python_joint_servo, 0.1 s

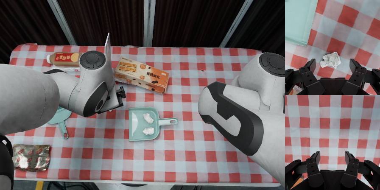R joints -25 -5 15 -149 2 144 29, 429 -329 152, 0 0 -100, -100 -6 0, 55. L joints -14 21 -5 -134 3 155 92, 484 84 49, -1 -1 -100, -38 92 0, 73. Camera 176 -57 872, 40 1 -92, 4 -100 1
right.servo_j([-0.439, -0.079, 0.260, -2.599, 0.039, 2.521, 0.514])
right.gripper.move(0.055)
left.servo_j([-0.246, 0.362, -0.080, -2.346, 0.050, 2.705, 1.599])
left.gripper.move(0.073)

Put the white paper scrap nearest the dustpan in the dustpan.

left.servo_j([-0.262, 0.448, -0.065, -2.303, 0.070, 2.745, 1.585])
